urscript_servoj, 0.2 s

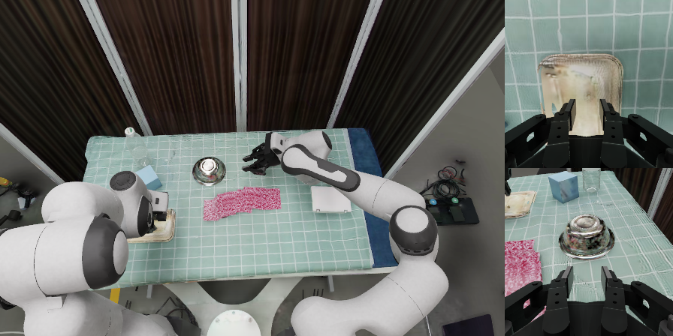R joints -50 78 67 -108 -22 147 -125, 617 2 78, -1 81 -58, 100 -1 -4, 34. L joints -18 2 27 -162 -3 164 51, 360 313 60, 0 0 -100, -99 -11 0, 29. Camera -17 -49 1189, 49 2 -87, 8 -100 2
servoj([-0.8792, 1.3689, 1.1674, -1.8766, -0.3793, 2.5599, -2.1857]) # right
rq_move(152) # right
servoj([-0.3090, 0.0278, 0.4754, -2.8293, -0.0520, 2.8539, 0.8917]) # left
rq_move(167) # left

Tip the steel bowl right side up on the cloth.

servoj([-0.8702, 1.4008, 1.1813, -1.8405, -0.3774, 2.5194, -2.2276]) # right
servoj([-0.3056, -0.0247, 0.4920, -2.8315, 0.0283, 2.8086, 0.8334]) # left
